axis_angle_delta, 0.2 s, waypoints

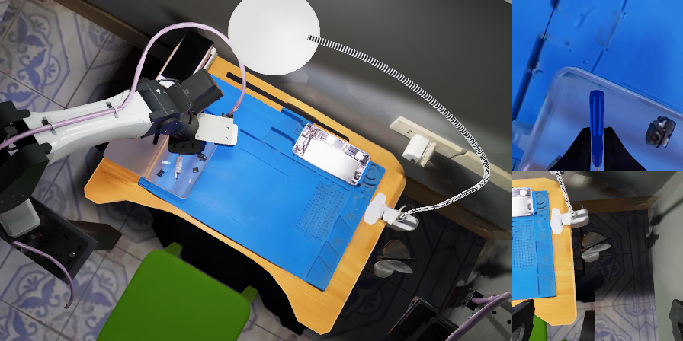R 276 -354 299, 46 -1 -89, -1 -100 1, 90. L 342 149 20, 10 -18 -98, -87 -49 0, 8. Camera 226 -69 975, 13 8 -99, 55 -83 0

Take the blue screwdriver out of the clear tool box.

left position: 1.4 -0.3 7.0; rotation: 0.35 0.61 0.71 1.2; gripper: 0.0
